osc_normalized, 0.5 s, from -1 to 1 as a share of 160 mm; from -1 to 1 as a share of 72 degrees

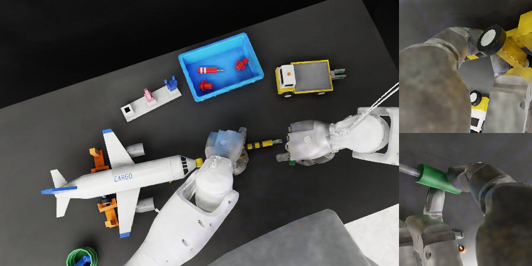R 296 -206 47, -8 5 -100, -59 -81 0, 12, tips -38 -89 192, -35 -106 191, -19 -80 96, 0 -82 92, 20 -87 81. L 371 -107 11, -6 -35 -94, 98 -17 0, 11, tips -39 91 191, -38 109 193, -17 78 100, 1 80 93, 21 83 84. Camera 256 60 998, 19 -7 -98, -35 -94 0

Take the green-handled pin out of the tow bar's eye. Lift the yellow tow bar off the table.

[0.029, -0.143, 0.105, -0.024, -0.002, -0.099, 1.00, 0.000, 0.000, 0.000, 0.000, 0.000, 0.000, 0.000, 0.000, 0.000, 0.000, 0.000, 0.000, 0.000, 0.000, 0.000, 0.000, 0.000, 0.000, 0.000, 0.000, 0.000, 1.00, 0.000, 0.000, 0.000, 0.000, 0.000, 0.000, 0.000, 0.000, 0.000, 0.000, 0.000, 0.000, 0.000, 0.000, 0.000]
